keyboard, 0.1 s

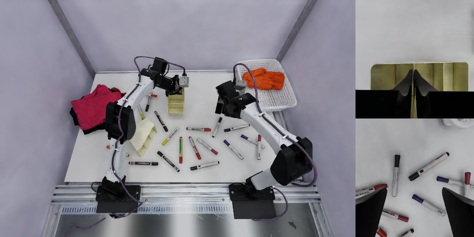R 241 787 493, 29 76 57, 94 -11 -33, 84. L 1 813 632, 79 61 12, -4 24 -97, 2. Camera 970, -1 86 51, 100 2 0

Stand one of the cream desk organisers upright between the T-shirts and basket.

L> a1 f4 s1 k2 q1 j1 x2
